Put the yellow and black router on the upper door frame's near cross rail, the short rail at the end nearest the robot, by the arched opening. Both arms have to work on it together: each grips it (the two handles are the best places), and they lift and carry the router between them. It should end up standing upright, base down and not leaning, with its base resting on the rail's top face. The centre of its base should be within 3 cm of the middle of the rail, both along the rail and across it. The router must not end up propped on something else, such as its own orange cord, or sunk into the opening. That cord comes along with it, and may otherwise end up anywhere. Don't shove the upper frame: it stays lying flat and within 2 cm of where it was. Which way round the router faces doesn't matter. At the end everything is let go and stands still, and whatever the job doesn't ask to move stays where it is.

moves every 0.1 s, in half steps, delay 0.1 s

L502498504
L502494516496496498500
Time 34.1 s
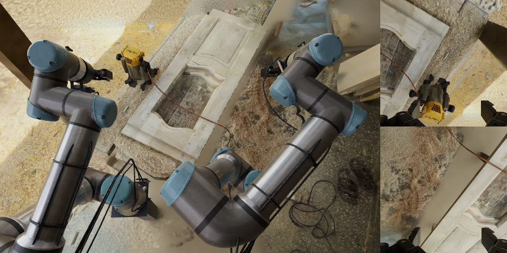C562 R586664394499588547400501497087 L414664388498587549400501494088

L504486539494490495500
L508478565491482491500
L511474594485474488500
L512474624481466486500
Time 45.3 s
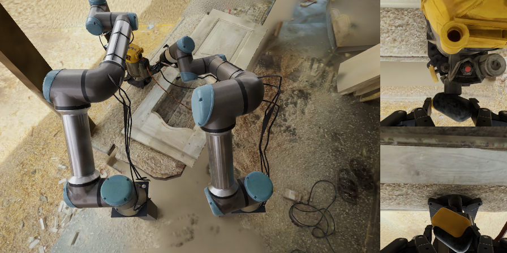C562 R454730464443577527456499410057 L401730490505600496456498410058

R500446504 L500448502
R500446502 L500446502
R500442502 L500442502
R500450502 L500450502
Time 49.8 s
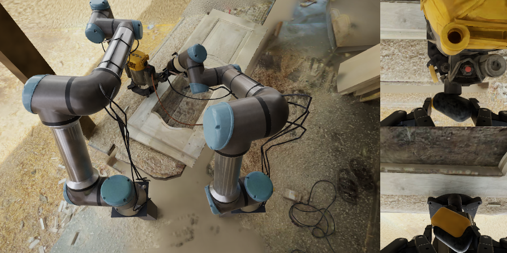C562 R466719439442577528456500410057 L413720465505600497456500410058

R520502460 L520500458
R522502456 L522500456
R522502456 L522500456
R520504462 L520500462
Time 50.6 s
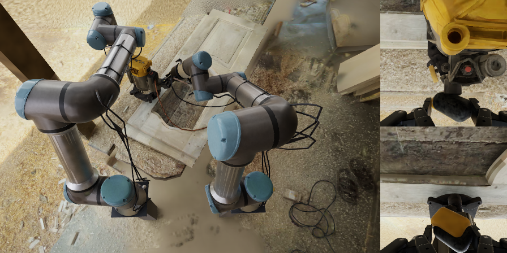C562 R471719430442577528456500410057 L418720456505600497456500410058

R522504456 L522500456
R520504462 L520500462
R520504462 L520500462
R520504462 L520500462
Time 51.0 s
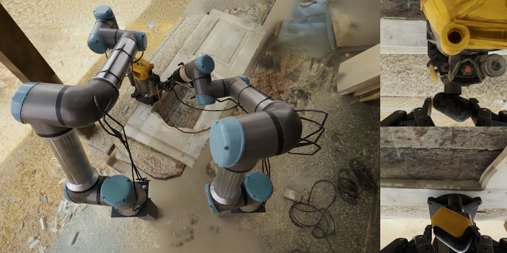C562 R473719425442576528456500410057 L420720451505600498456500410058

R520504460 L520502458
R522504456 L522502456
R522504456 L523502454
R520504462 L520502462
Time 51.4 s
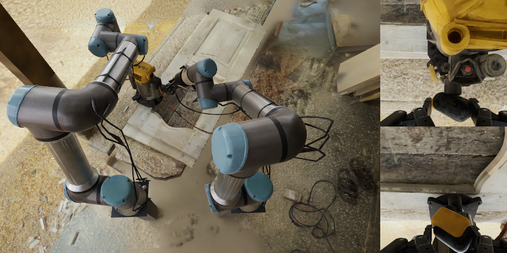C562 R475719420442577528456500410057 L422720446505600498456500410058

R520504462 L520502462
R520504462 L520502462
R520504458 L520502458
R522504456 L522502456
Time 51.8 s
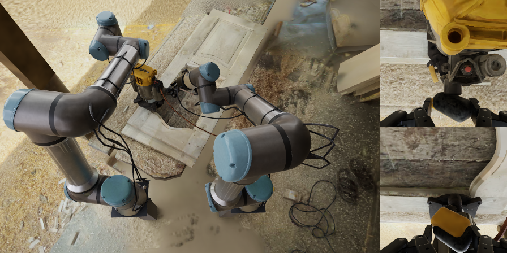C562 R478719416442576528456500410057 L425720442505600498456500410058

R523504454 L523502454
R520504462 L520502462
R520504462 L520502462
R520504462 L520502462
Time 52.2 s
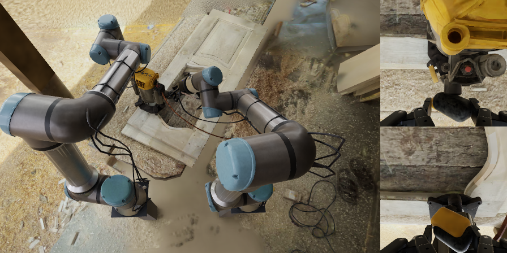C562 R480719411442576528456500410057 L427720437505600498456500410058

R520504458 L520502458
R522504456 L520502456
R523504454 L523502454
R520504462 L518502462
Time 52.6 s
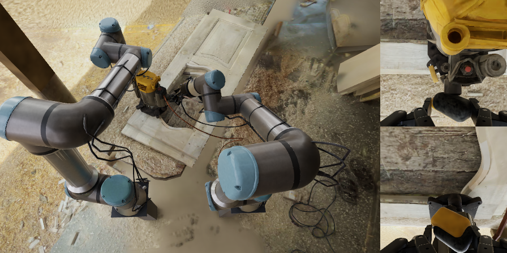C562 R482719406442576528456500410057 L429720432505600498456500410058

R520504462 L518502462
R520506462 L520502462
R520506458 L520502458
R522506456 L522502456
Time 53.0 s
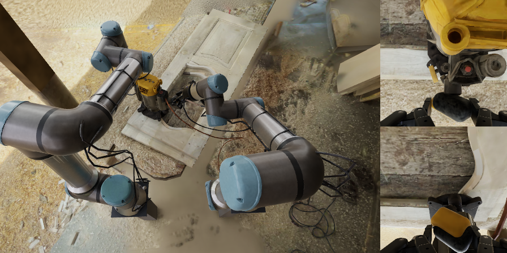C562 R485719401442576528456500410057 L432720427505600498456500410058

R523506454 L523502454
R520506462 L518502462
R520506462 L518502462
R520506462 L520502460
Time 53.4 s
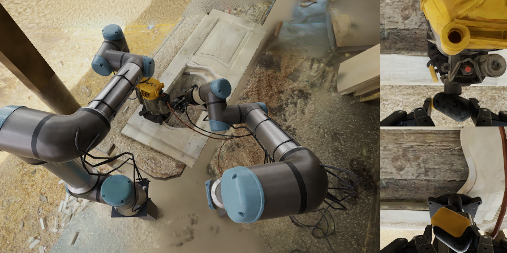C562 R487719397442576528456500410057 L434720422505600498456500410058

R520504458 L520502458
R522504456 L522502456
R523504454 L523502454
R520506462 L518502462
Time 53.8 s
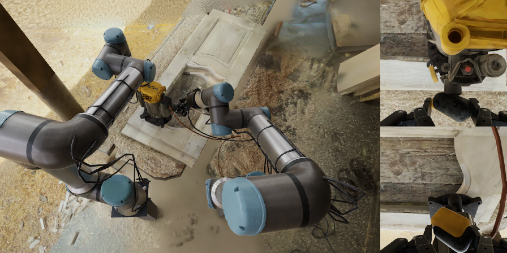C562 R489719392442576528456500410057 L436720418505600498456500410058

R520506462 L518502462
R520506462 L518502462
R520506458 L520502458
R522506456 L520502456
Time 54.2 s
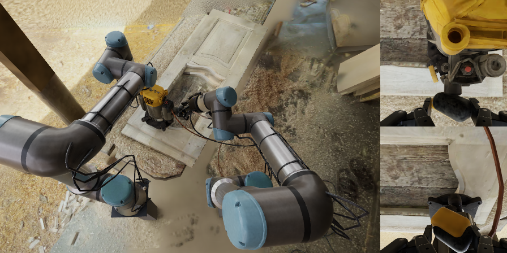C562 R492719387442576529456500410057 L439720413505600498456500410058

R523506454 L523502454
R520506462 L518502462
R520506462 L518502462
R520506462 L518504462
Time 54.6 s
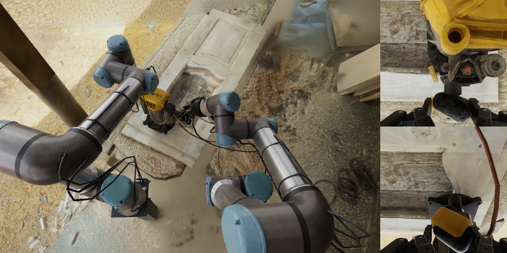C562 R494719382442576529456500410057 L441720408505600498456500410058

R520506458 L520504458
R520506458 L520504458
R520506458 L520504458
R518506462 L518504462
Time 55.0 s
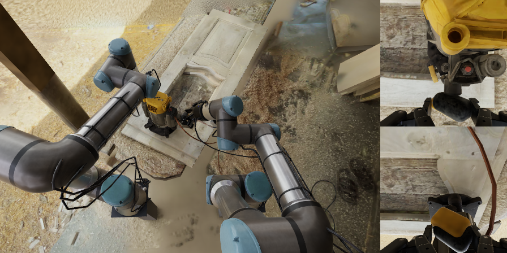C562 R496719378442576529456501410057 L443720403505600498456500410058

R517510466 L518506464
R515512467 L515508467
R515514471 L513510471
R513514473 L513510473
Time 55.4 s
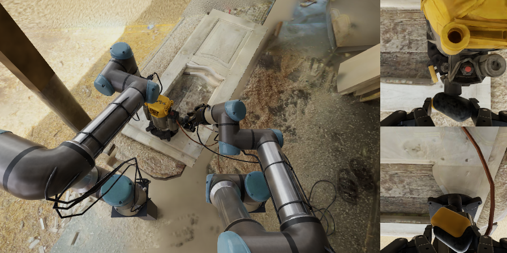C562 R498719374442576529456500410057 L445720399505600498456500410058

R513514475 L513510475
R510514479 L510510479
R510514481 L510510481
R510512483 L508510483
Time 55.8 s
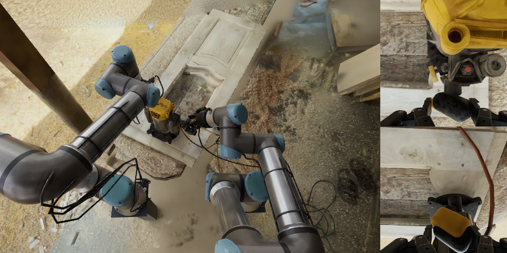C562 R499720371442576529456501410057 L447721397505600498456500410058

R507510487 L507508487
R505512488 L505510488
R505514492 L503510490
R503514492 L503512492
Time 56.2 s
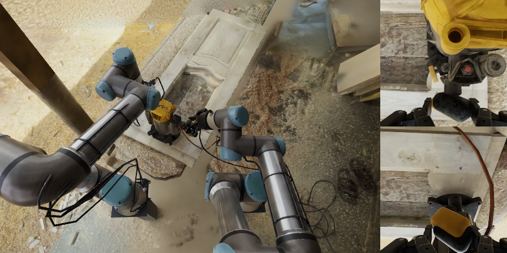C562 R500721370442576529456501410057 L447722395505600498456500410058

R503516494 L503512494
R503514494 L503512494
R502514496 L502512496
R502514496 L502510496
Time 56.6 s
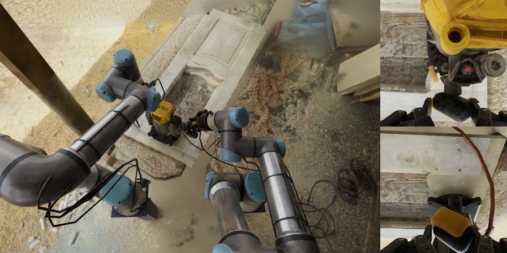C562 R500722369442576529456500410057 L448723395505600498456500410058

R502512496 L502510496
R502512496 L502510496
R502512496 L502508496
R502512496 L502510496
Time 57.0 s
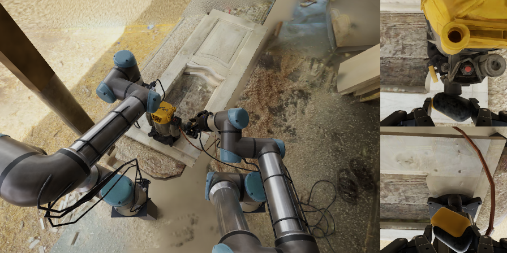C562 R501724369442576529456500410057 L448724394505600498456500410058

R500512498 L500510498
R500512498 L500510498
R500512498 L500510498
R500512498 L500512498
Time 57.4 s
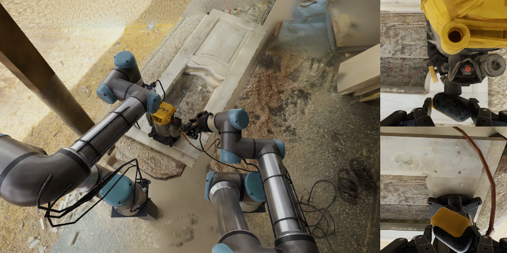C562 R501724369442576529456501410057 L448725394505600498456500410058

R500512498 L500512498
R500512498 L500510498
R500510498 L500508498
R500508498 L500506498
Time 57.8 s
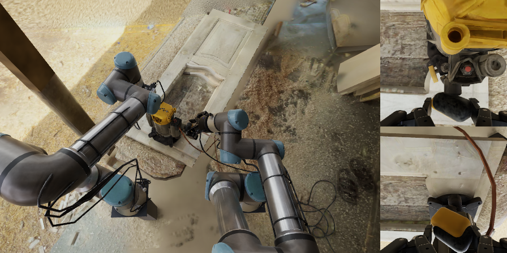C562 R501725368442576529456501410057 L448726394505600498456500410058

R500506498 L500504498
R500506498
R500504500
R500504500
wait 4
R502502500500500500530 L502500500500500500531
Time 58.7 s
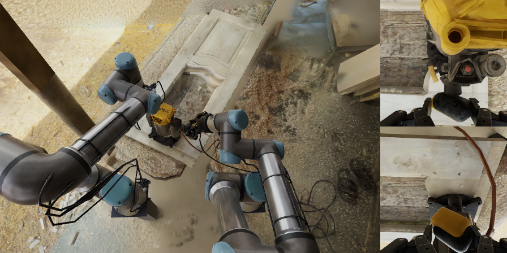C562 R501726368442577528456500410057 L448726394505600497456500410058

R502502500500500500530 L502500500500500500531
R502502500500500500530 L502500500500500500531
R502502500500500500530 L502500500500500500531
R502504498498500500525 L500498500502500500531
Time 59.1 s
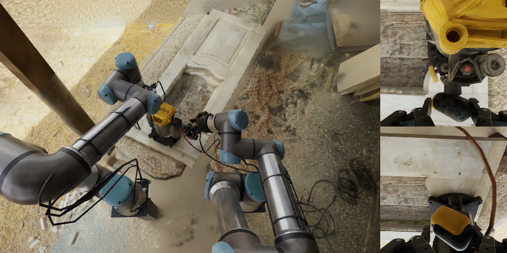C562 R501725369442576529456501410079 L448727394505600497456500410072

R500504498498500500508 L500498502502500500516
R500504496
R500504498
R500504498
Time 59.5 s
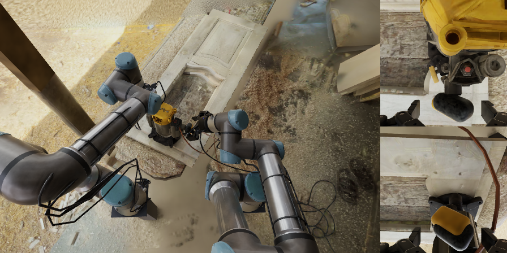C562 R501726369442576528456500410087 L448726394505600498456500410088

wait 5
R502490496 L498490500
R507478495 L498480500
R511468495 L498470500
R513458495 L498462502
R515454495 L498458502
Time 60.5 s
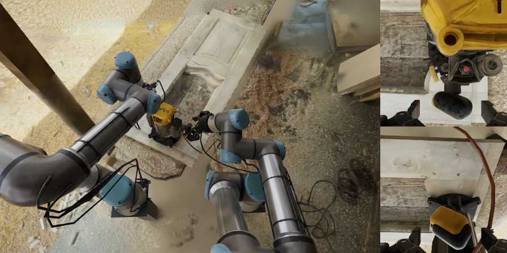C562 R502724368442577528456499410087 L448724394505600498456500410088

R515450493 L498456502
R515448493 L498454502
R515448493 L498454502
R513458495 L498464502
